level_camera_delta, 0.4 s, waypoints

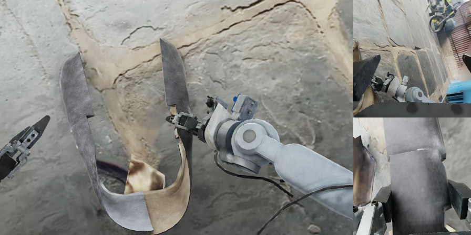R 2 1318 395, -53 77 36, 75 62 -23, 58. L -221 870 264, 53 23 82, 50 -86 -8, 101. Camera 1428, 0 95 30, 100 0 0

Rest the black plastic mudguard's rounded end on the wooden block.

R503503502499501499465 L500500500500500500501
